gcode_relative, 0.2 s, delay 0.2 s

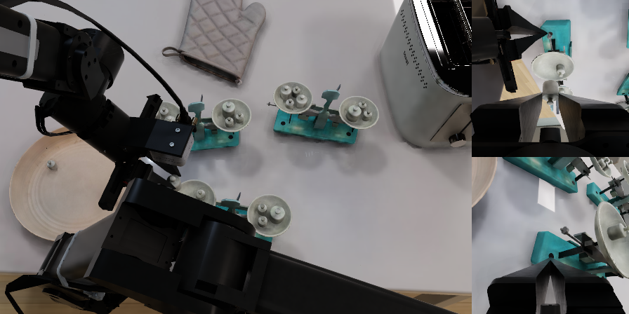R 240 77 32, 66 -52 -54, -4 -74 67, 0. L 261 82 171, -19 -54 -82, 95 -31 -1, 19. Camera 3 4 711, 47 -3 -88, -4 -100 1

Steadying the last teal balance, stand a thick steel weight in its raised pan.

T1 G91 G1 X0.0 Y0.0 Z-0.5 A0.1 B-0.4 C-0.3 S0.0
T2 G91 G1 X-3.5 Y-6.1 Z-19.3 A0.0 B0.0 C0.0 S8.6
